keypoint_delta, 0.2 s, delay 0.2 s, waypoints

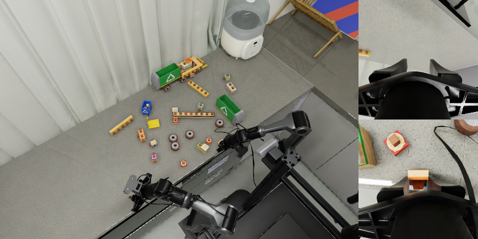R 244 1281 624, -24 93 29, 77 0 64, 30. L -195 1097 303, -63 74 22, -33 0 -94, 42. Camera 1302, 0 85 52, 100 0 0

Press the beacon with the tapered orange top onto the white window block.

R511456505501491517456496474 L501501500497498496500498505
